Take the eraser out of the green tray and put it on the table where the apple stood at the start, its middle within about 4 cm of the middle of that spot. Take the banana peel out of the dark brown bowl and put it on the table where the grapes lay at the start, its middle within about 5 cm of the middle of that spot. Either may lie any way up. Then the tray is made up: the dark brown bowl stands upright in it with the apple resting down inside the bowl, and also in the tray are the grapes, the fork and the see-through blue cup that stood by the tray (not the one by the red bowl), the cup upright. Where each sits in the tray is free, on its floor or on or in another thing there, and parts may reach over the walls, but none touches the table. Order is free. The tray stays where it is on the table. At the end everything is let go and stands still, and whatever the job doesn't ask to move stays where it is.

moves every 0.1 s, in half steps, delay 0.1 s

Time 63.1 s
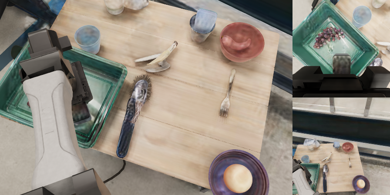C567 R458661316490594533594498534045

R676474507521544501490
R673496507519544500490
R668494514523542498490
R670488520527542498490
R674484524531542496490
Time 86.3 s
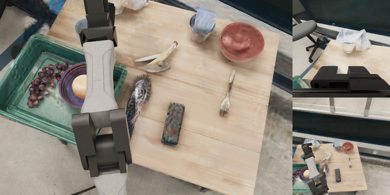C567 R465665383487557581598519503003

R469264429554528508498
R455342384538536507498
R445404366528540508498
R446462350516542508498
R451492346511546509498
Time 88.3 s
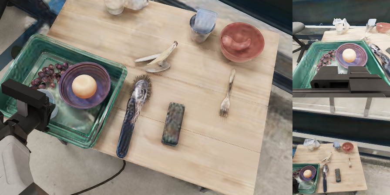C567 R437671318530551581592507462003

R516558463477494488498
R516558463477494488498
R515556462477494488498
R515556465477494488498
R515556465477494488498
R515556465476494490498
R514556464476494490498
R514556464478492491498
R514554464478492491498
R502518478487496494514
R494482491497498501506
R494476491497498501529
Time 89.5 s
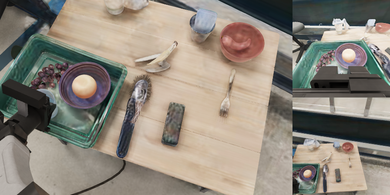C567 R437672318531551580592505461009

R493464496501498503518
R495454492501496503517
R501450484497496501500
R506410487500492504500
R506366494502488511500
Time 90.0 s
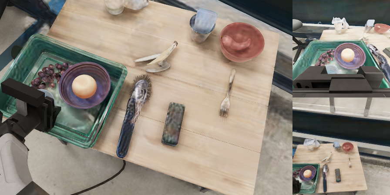C567 R438671318533552579592502461032

R548368507504484517505
R588386518501480517505
R639432516494482510509
R655476510486480503506
R647498503483476501508
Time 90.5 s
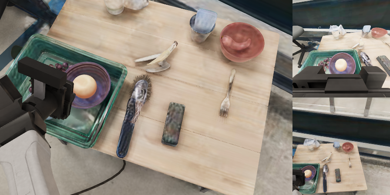C567 R455655321528555578592508462040

R638494502485472502505
R633482506488472504508
R633474511491472504505
R634484509488472504508
R632492508486474503506
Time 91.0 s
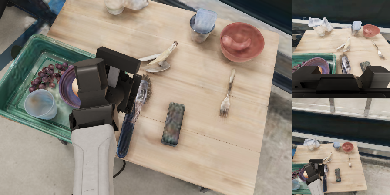C567 R487660324527567569592502462049

R633490511486474503508
R632496512482476503505
R632502505479476503507
R632502501478478505500
R633500496478478505515
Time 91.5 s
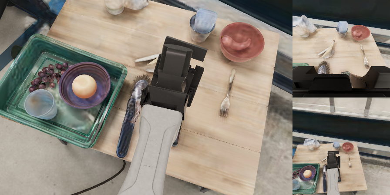C567 R522660327525573563593500463059

R631500495477478507513
R629498498480482506506
R628496500482484505500
R603500506489488502500
R580504508493490500500
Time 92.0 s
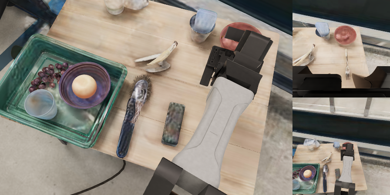C567 R559662331524580555593497464074

R534514502494490501500
R506520502495492504500
R487512499497492505500
R486500500501492503500
R486492500501492503500
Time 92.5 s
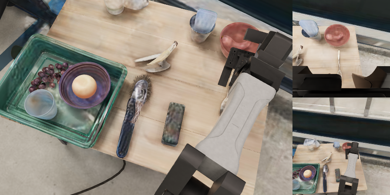C567 R569666332524582552593495464074

R486490500502492501500
R486490500502492501500
R486490500502492501500
R487490499502492501500
R487490499502492501500
R487490499502494501500
R487490499
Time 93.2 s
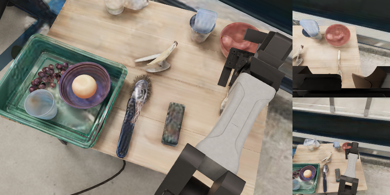C567 R568667332523582552593496465074

R488490497
R488490497
R488490497
R487490499
R487490499
R489488498
R491488499
R491486499
R491486499
R491486499
R491486499
R491486499
R491488499
R494486498
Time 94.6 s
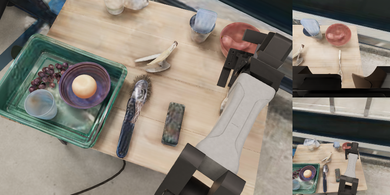C567 R568667332522582552594496466074

R494484498
R494482501
R496482500
R497480501
R496480502
R496480502
R505504522508500498467
R513526544512502496467
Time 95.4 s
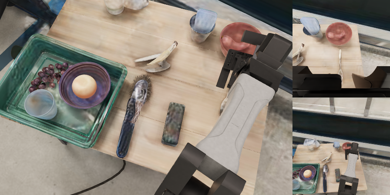C567 R567668332521583552594497466067

R517544567518502495480
R520562584520500494500
R517584582515502498500
R517590574513502499500
R514578553509504501500
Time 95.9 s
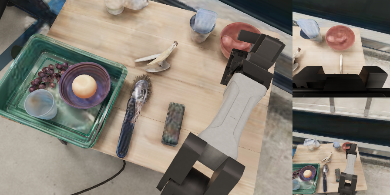C567 R569677340522579557595497468040

R512558541506504502500
R511534531506504502500
R512522526504504500500
R509520523
R507524519503504502500
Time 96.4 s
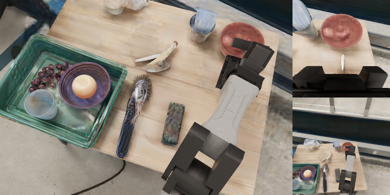C567 R568688343520581555595498468040

R495550497493504507500
R483578475483504513500
R485570479484504511461
R487562483486504510461
R486562484486504510474
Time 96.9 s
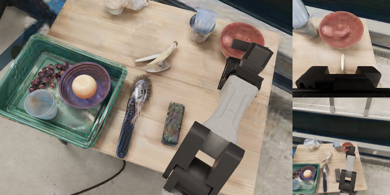C567 R569689343520582554595498468017

R485562483488504511493
R485562483486504510494
R485562483486504510494
R485562483486504510494
R485562483486504510494
R485562483486504510494
R485560483488504511494
R489496498499502502494
R494430510511498493494
R494388513519500488494
R496344514527500484494
R495300518537502479494
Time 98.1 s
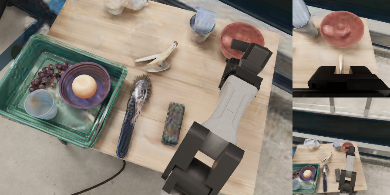C567 R567688342520582554595498468007

R497272524544506476494
R464280523543510480494
R435304525540512485494
R389360522529510495494
R361404521523510501494
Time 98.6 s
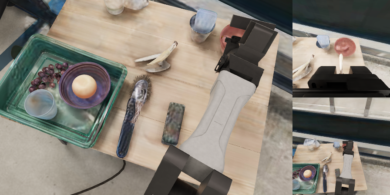C567 R559658344526569567594496467007

R348438515517512506494
R348454513515514510494
R352452513517514511494
R357446514519516512494
R358442512519516512494
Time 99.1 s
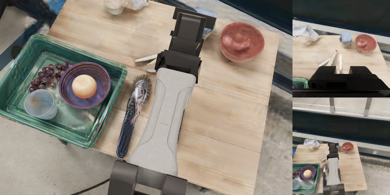C567 R526657346520572567595503469007

R355444513519516512494
R353458511514516511494
R352474513510516514494
R353478511508516514494
R355480513507516516494
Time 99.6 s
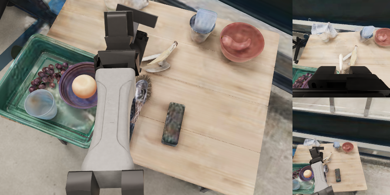C567 R488656347513572568595511470007

R354482517507516516494
R352486520505516515494
R350492517503514514494
R351494515501514513494
R353494511501514513494
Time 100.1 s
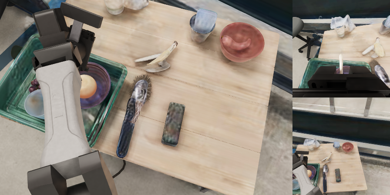C567 R453657348506573568594520471007

R353494511501514513494
R367510516499510509494
R381528517498508506494
R433556517496508500494
R477578514490508494494
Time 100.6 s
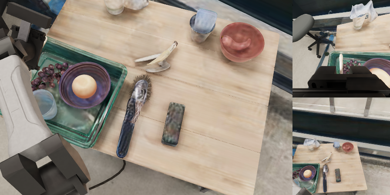C567 R423659350499574568592526473007

R508576510489508491494
R518558516494510491494
R518534516499510494494
R516518520502510497494
R513510520504508498494
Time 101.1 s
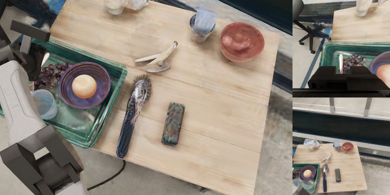C567 R418677349503581559594518471007

R513512520504508498494
R515516517501508498494
R516520515499508497494
R523546498491506492494
R529576480481504488494
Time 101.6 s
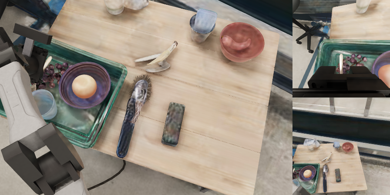C567 R418681348504582557594516470007

R529574480481504488494
R529572480481504488494
R529572480481504488494
R529572480481504488494
R529570480481504488494
R529572480481504488494
R531572481481504488494
R529570480481504488494
R510518488493502496514
R490466494505498503505
R490462496505498503513
R498458499505500503500
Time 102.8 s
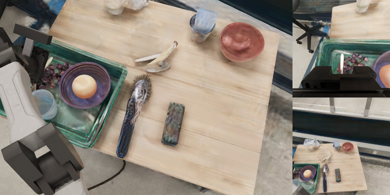C567 R418681348504582557594516470015

R496442502508500505508
R500432504511498505500
R505384503519490507500
R509338501526484512500
R542316479526466504514
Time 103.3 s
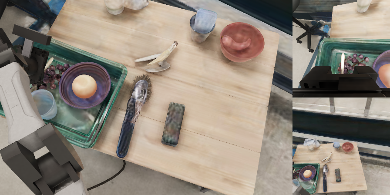C567 R418681347504582557594516471020

R569308466526452500514
R606334441518442490520
R628364432511438483511
R636394423504436479522
R634412412499434476512
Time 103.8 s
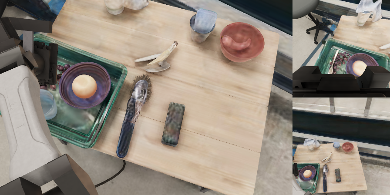C567 R435655333492581558599510500051

R622424411498442477522
R613426418500450481512
R582442445503468488508
R558458468504482493500
R530474483505490496500
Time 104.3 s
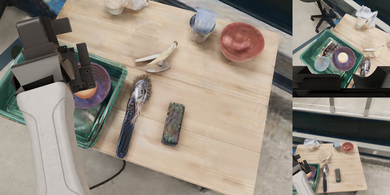C567 R457645320486584553596499527075

R516482489504494498500
R513480491
R510474495506498502500
R510472495506500502500
R510472495506500502500
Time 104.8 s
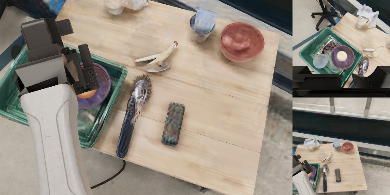C567 R458645319486585551595498530074

R510472495508500503500
R509472496508500503500
R511472498508500503500
R510470499508500503500
R510470499508502503500
R510470499508502503500
R510470499508502503500
R510468499508502503500
R510470499508502503500
R510470499508502503500
R510470499508502503500
R510470499508502503500
R508472498508500503500
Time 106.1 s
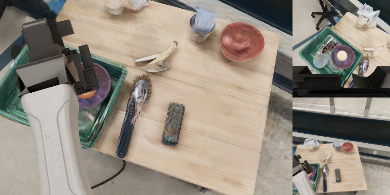C567 R459645318485585551595498530074

R506474499508500503500
R503484499
R500496500
hold
hold
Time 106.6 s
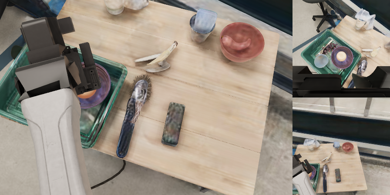C567 R459642318485583554596499529074

hold
hold
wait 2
R500496504
R500496504
R500496504
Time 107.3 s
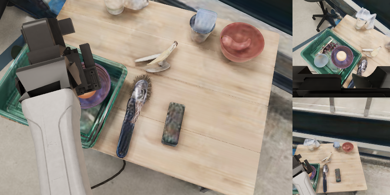C567 R460642318485583553595498530074

R500496504
R500496504
R500496504
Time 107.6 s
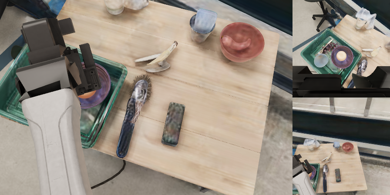C567 R460642318485583553595498530074

done
